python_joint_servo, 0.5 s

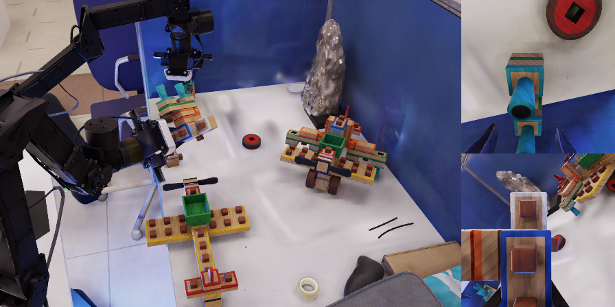R joints 45 97 33 60 32 48, 362 -56 161, 96 25 -10, 11 -70 -71, 31. L joints 0 146 154 -91 -9 116, 499 301 102, 7 12 -99, -87 49 0, 49. Camera 161 -819 740, 31 71 -63, 92 -40 0
right.servo_j([0.780, 1.687, 0.568, 1.050, 0.556, 0.833])
right.gripper.move(0.031)
left.servo_j([-0.008, 2.546, 2.683, -1.591, -0.153, 2.019])
left.gripper.move(0.049)

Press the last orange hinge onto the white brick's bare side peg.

right.gripper.move(0.000)
left.servo_j([0.000, 2.504, 2.522, -1.480, -0.146, 2.028])
left.gripper.move(0.050)
